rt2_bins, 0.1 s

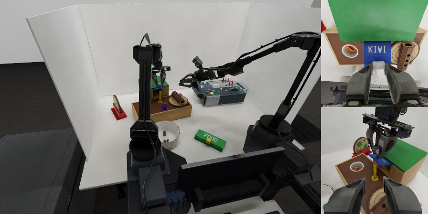R 354 38 251, 45 79 -42, 87 -50 0, 28. L 431 149 218, -18 -4 -98, 13 -99 2, 23. Camera -402 323 664, 79 -17 -59, -21 -98 0

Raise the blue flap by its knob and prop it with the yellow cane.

0 128 129 129 128 128 128 153 127 128 127 129 126 128 208
